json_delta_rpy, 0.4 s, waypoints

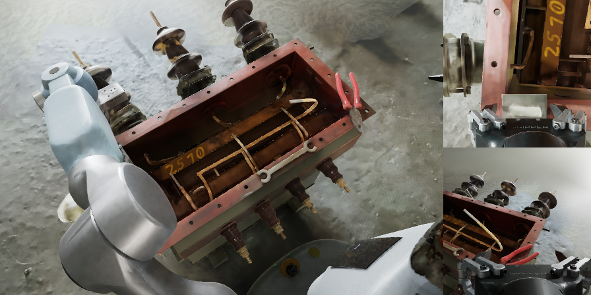R 302 -435 874, 74 35 -57, 42 -91 -1, 104. L 624 259 668, -3 0 -100, -100 -5 3, 88. Camera 170 220 1461, 36 -23 -90, -58 -82 -3

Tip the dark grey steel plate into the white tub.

{"left": {"position": {"x": 0.1, "y": -0.6, "z": -0.3}, "rotation": {"roll": 0.0, "pitch": 0.0, "yaw": -0.1}, "grip": 0.46}}
